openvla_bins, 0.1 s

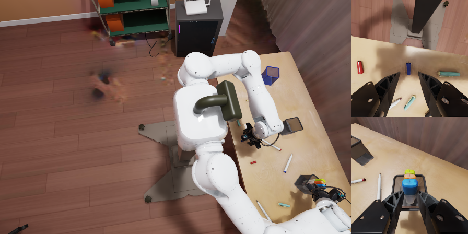R 725 365 887, 46 -17 87, 69 69 -23, 24. L 429 129 1024, -1 33 94, -30 -90 31, 44. Camera 1060, 0 -33 -94

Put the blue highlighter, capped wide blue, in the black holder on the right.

127 128 128 129 128 128 108 128 128 128 128 128 128 129
